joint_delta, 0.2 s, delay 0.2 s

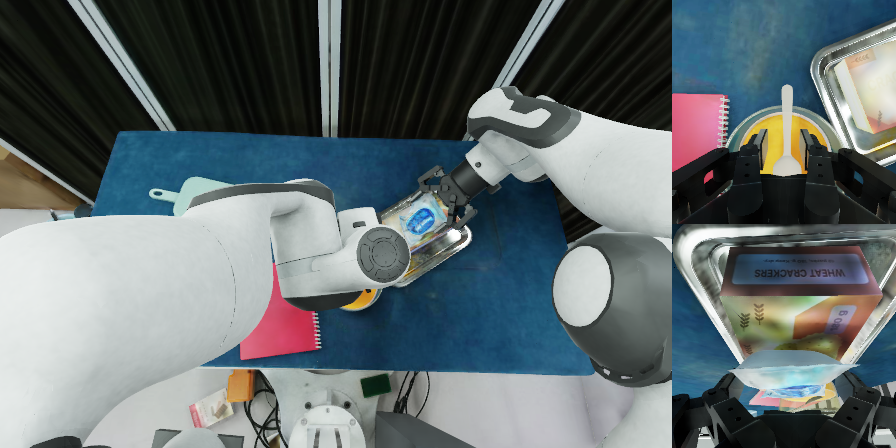R joints -10 40 4 -98 30 104 -12, 547 -189 73, -40 57 -72, -82 -57 0, 85. L joints -1 12 -32 -143 45 156 -132, 408 -23 98, 24 7 -97, 25 -97 -1, 30. Camera 192 13 832, 38 0 -92, 8 -100 3

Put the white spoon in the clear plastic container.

R502429498468487488523499 L485543529519552514463499
